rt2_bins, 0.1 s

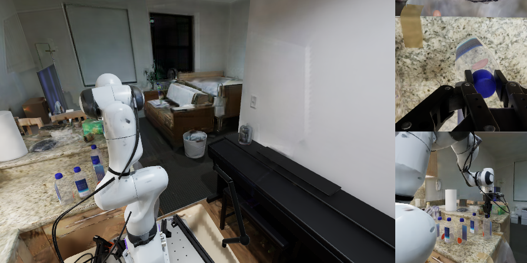R 622 8 186, 0 1 -100, -100 -1 0, 31. Camera -576 45 757, 80 -43 -41, -47 -88 0

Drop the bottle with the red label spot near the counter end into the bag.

0 128 128 128 128 128 128 254
